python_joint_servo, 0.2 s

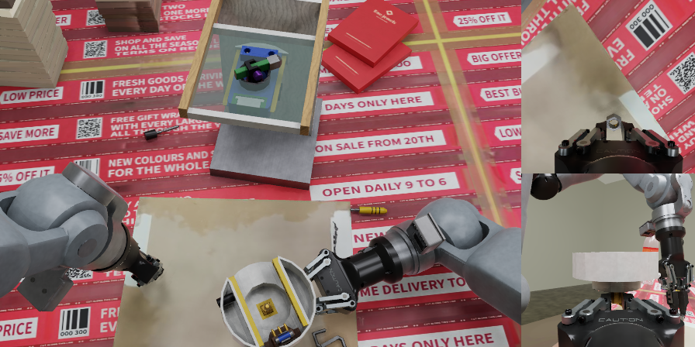R joints -11 43 -46 78 67 30 -77, 357 -12 89, -31 95 4, 95 31 9, 15. L joints -67 -53 118 -109 63 -35 5, 458 148 31, 18 -19 -96, 71 71 0, 21. Camera 126 24 840, 51 -6 -86, -11 -99 0
right.servo_j([-0.194, 0.743, -0.807, 1.357, 1.166, 0.530, -1.351])
right.gripper.move(0.015)
left.servo_j([-1.178, -0.929, 2.068, -1.910, 1.096, -0.608, 0.079])
left.gripper.move(0.021)

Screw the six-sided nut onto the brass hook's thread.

right.servo_j([-0.195, 0.744, -0.805, 1.357, 1.166, 0.530, -1.352])
right.gripper.move(0.000)
left.servo_j([-1.183, -0.929, 2.066, -1.909, 1.096, -0.606, 0.081])
left.gripper.move(0.006)
